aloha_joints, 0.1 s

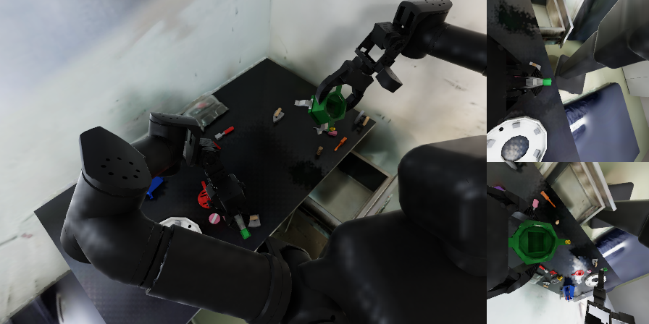R joints 68 -150 -66 -62 -24 -59 61, 488 -52 185, -10 50 -86, 12 87 48, 84. L joints 32 126 8 -108 17 -58 -56, 229 272 71, -46 -24 -86, -27 95 -12, 14. Camera -29 326 767, 54 -12 -83, -21 -98 1
[0.560, 2.194, 0.147, -1.893, 0.297, -1.009, -0.985, 0.15, 1.195, -2.620, -1.156, -1.087, -0.413, -1.028, 1.063, 0.89]

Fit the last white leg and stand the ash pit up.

[0.514, 2.126, 0.186, -1.861, 0.285, -1.055, -0.952, 0.00, 1.165, -2.520, -1.200, -1.270, -0.183, -0.969, 0.870, 0.45]
